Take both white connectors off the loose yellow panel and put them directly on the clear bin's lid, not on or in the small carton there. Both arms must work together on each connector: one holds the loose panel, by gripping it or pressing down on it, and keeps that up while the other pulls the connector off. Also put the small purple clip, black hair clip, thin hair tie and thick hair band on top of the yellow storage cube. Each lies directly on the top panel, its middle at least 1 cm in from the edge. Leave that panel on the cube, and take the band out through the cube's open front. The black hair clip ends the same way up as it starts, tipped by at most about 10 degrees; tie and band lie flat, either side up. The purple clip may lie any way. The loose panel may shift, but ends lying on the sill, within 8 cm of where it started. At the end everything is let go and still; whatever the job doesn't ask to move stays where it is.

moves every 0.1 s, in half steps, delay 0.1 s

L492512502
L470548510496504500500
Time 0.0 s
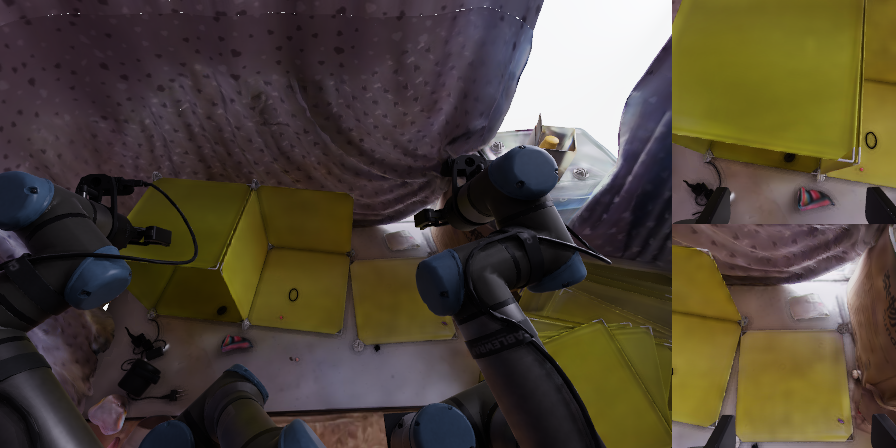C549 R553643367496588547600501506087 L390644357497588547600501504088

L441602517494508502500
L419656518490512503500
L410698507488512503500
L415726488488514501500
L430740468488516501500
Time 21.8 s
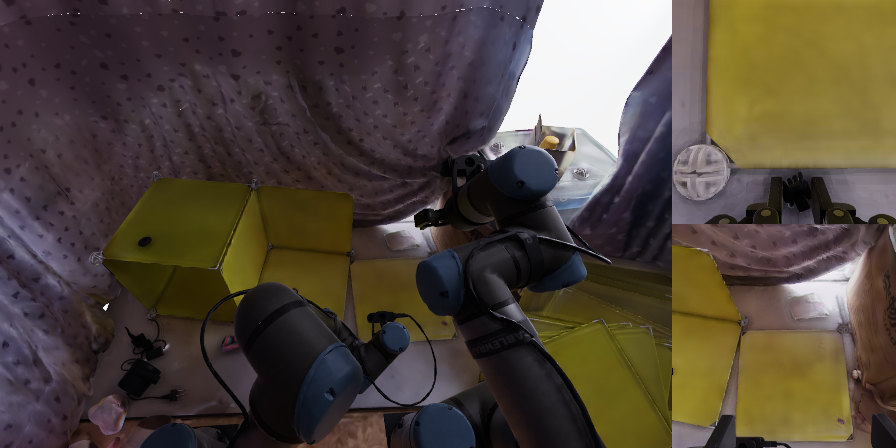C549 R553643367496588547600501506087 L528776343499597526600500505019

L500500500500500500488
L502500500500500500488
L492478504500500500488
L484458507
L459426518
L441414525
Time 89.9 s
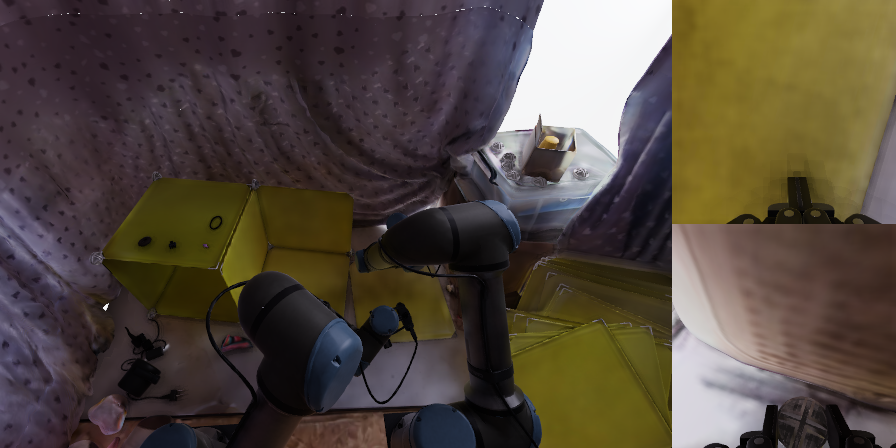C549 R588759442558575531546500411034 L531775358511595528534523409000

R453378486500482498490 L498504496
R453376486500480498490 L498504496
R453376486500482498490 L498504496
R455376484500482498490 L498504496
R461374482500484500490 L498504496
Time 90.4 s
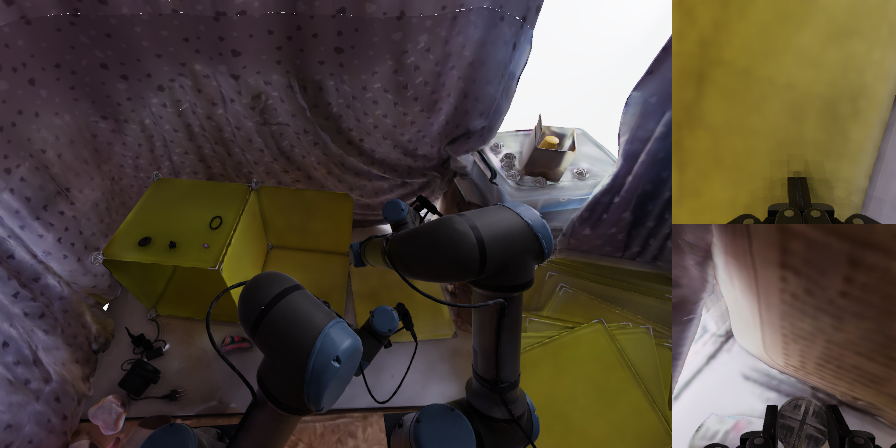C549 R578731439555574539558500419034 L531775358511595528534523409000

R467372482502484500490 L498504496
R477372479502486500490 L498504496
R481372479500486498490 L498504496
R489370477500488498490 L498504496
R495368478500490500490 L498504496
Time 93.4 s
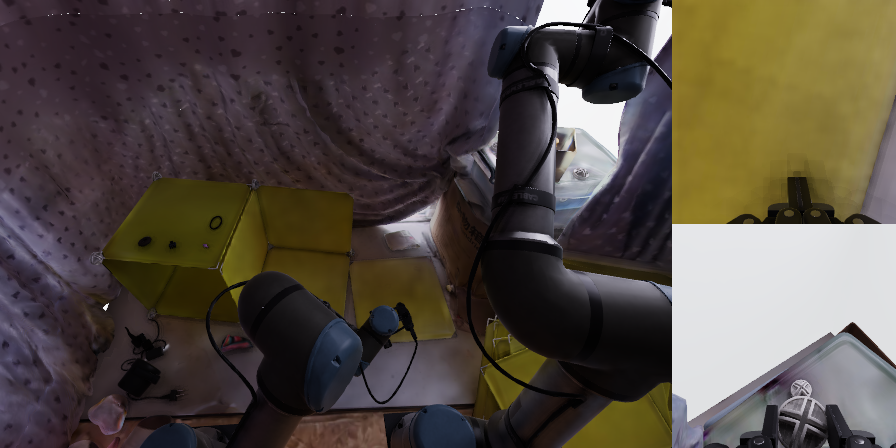C549 R631589434537571559585500447034 L531775358511595528534523409000

L498504496
L498504496
L498504496
L498504496
L498504496
L498504496
R515520513498500500490 L498504496
R552570543490502503490 L498504496
R602638577480504507490 L498504496
R643694593475504511490 L498504496
R657720584473504515490 L498504496
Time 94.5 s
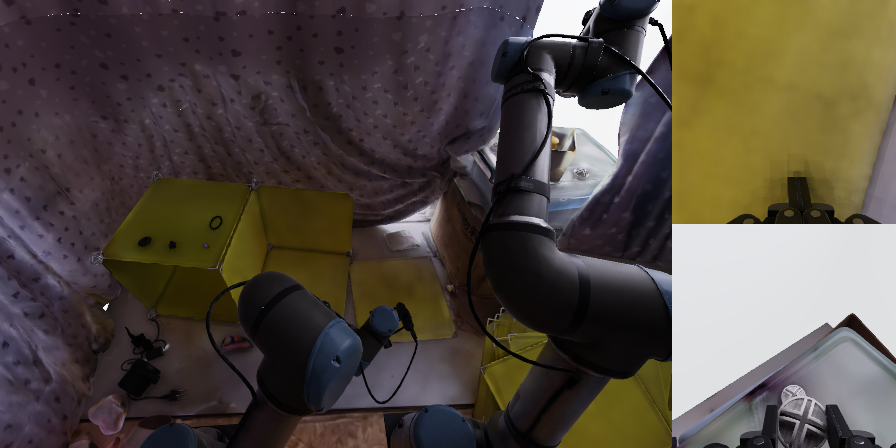C549 R645611445535579551584497445034 L531775358511595528534523409000

R645708559477504515490 L498504496
R600648533485504511490 L498504496
R549572511492502504490 L498504496
R512514503 L498504496
L498504496
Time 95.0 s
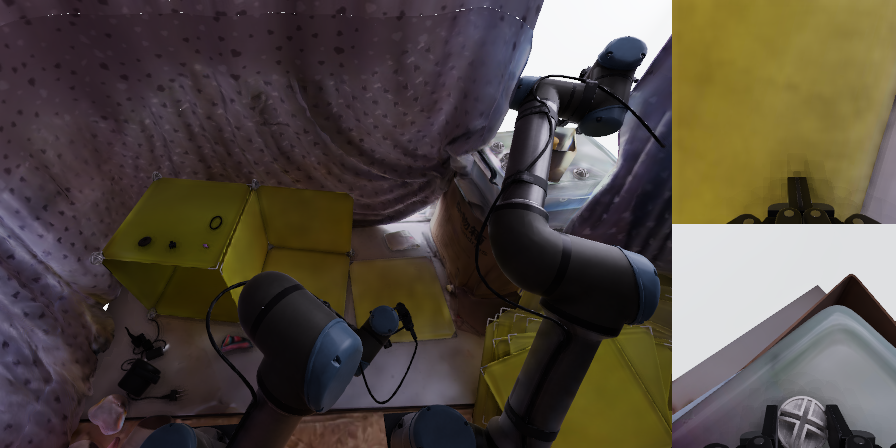C549 R665640453530586540583497444034 L531775358511595528534523409000

L498504496
L498504496
L498504496
L498504496
L498504496
L498504496
R500500500500500500518 L498504496
R500500500500500500518 L498504496
R500498500500500500518 L498502496
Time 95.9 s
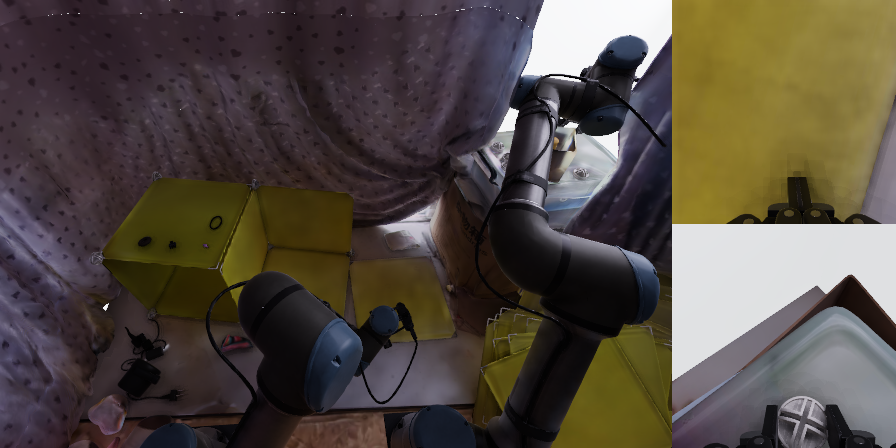C549 R666640453531586540583497444045 L531775358511595528534523409000

R500498500500500500507
R490482497502500500500 L496490496
R480468493504500498500 L494480496
R459438486506500496500 L490460499500500500530
R447420485510498493500 L490448501500500500530
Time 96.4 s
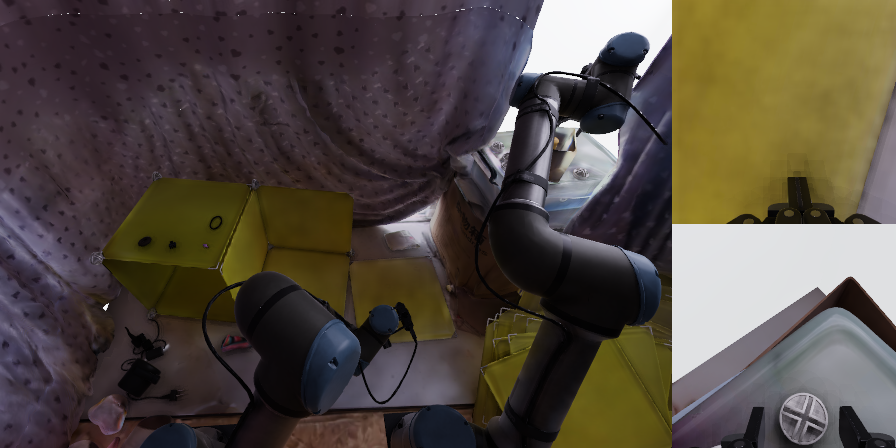C549 R663635452532585542583497444052 L530772357510596528534523409001

R437406479510498493500 L486436501500500500528
R435406475512498493500 L486434499500500500514
R434406471512498495500 L486434499
R438412469512498495500 L488438499
R451428475510498495500 L490450501
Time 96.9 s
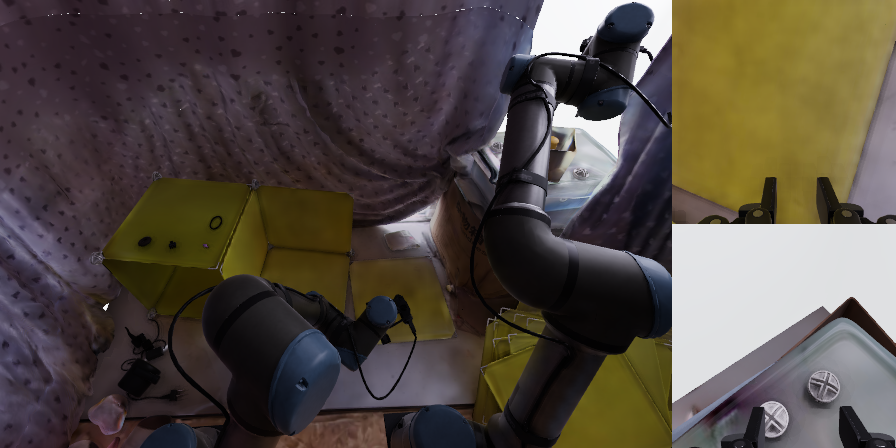C549 R649615447534580549584498445052 L527759357510596528534523409030

R461444478506498496500 L492460500
R479470489 L496478500
R490484495 L498488500
R498494500
hold
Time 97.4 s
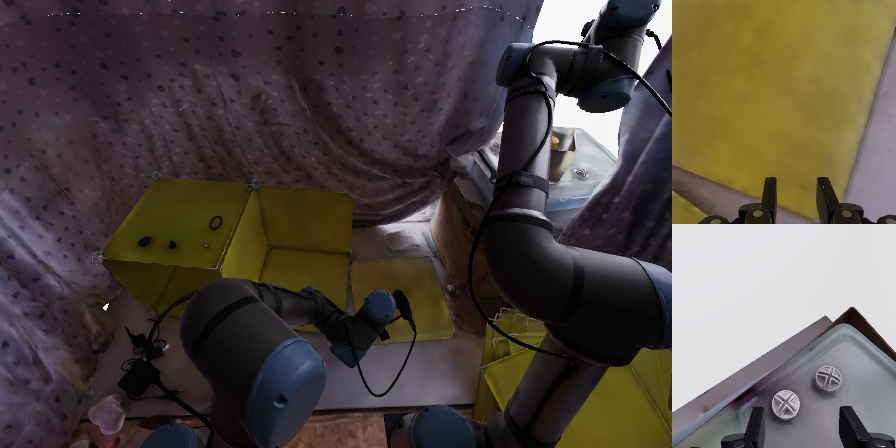C549 R644608444535578551584498446052 L526754357510596528534523409030

hold
hold
hold
hold
hold
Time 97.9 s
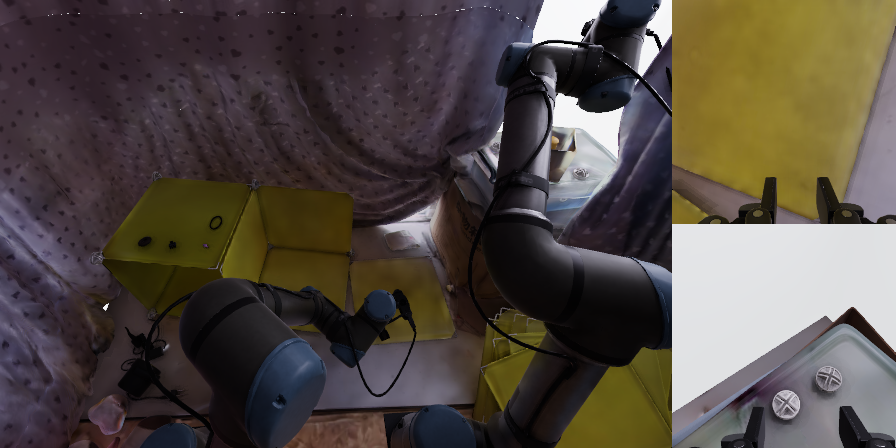C549 R644608444535578552584498446052 L526754357510596528534523409030

hold
hold
hold
hold
hold
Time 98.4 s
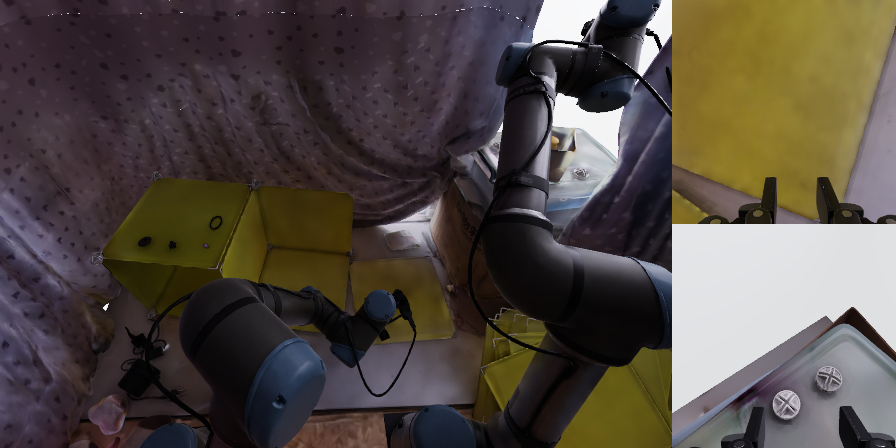C549 R644608444535578552584498446052 L526754357510596528534523409030

hold
hold
hold
hold
hold
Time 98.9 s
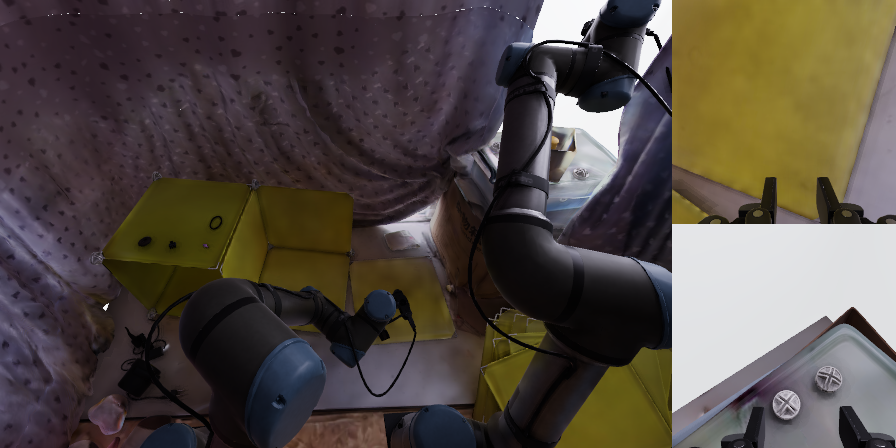C549 R644608444535578552584498446052 L526754357510596528534523409030

done
